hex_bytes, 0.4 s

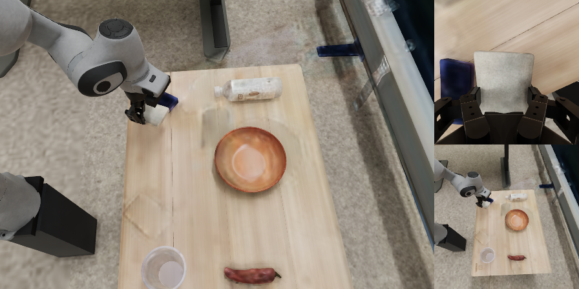R -218 842 531, 0 100 0, -39 0 -92, 58. Camera 931, -1 89 45, 100 1 0

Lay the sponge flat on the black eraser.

6EB5A08448048048ACCBE
